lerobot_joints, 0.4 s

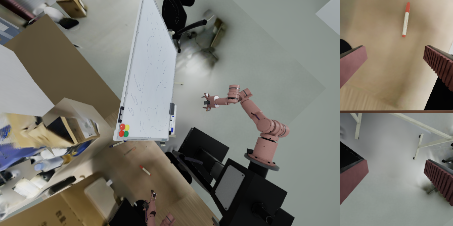R joints -72 54 121 -129 55 137 -17, 393 -445 234, 31 -1 -95, 62 -76 21, 81. L joints -112 -75 101 -140 -31 135 -49, 393 433 229, 29 -2 -96, 0 -100 2, 81. Camera 531 -131 1224, 6 -9 -99, -86 -51 -1
{"right_j1.pos": -71.7, "right_j2.pos": 53.8, "right_j3.pos": 121.1, "right_j4.pos": -129.0, "right_j5.pos": 54.7, "right_j6.pos": 136.5, "right_j7.pos": -17.0, "right_grip.pos": 100, "left_j1.pos": -112.4, "left_j2.pos": -74.7, "left_j3.pos": 100.6, "left_j4.pos": -140.0, "left_j5.pos": -31.1, "left_j6.pos": 135.4, "left_j7.pos": -49.4, "left_grip.pos": 100}

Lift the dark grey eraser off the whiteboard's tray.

{"right_j1.pos": -73.3, "right_j2.pos": 56.0, "right_j3.pos": 121.1, "right_j4.pos": -128.3, "right_j5.pos": 54.8, "right_j6.pos": 132.4, "right_j7.pos": -13.5, "right_grip.pos": 100, "left_j1.pos": -112.4, "left_j2.pos": -74.7, "left_j3.pos": 100.6, "left_j4.pos": -140.0, "left_j5.pos": -31.1, "left_j6.pos": 135.4, "left_j7.pos": -49.4, "left_grip.pos": 100}
